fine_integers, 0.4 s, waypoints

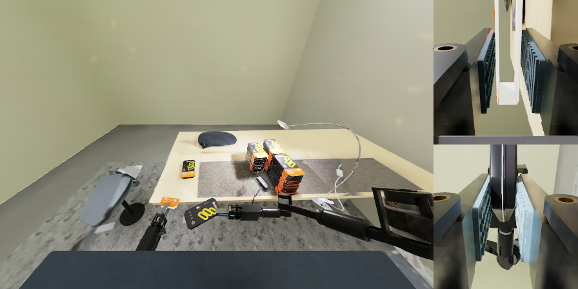R 416 -12 44, 1 100 0, 0 0 -100, 14. L 446 275 37, 99 -15 -1, -1 1 -100, 16. Base. Camera 103 0 705, 81 0 -58, 0 -100 0
41641,-1210,4393,-15728,110,-88,1419,44629,27484,3736,-11406,13264,-13064,1638,0,0,0

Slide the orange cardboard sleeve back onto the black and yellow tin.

41637,-1200,4397,-15740,123,-102,0,39928,25955,5330,-9142,16939,-15510,1398,0,0,3
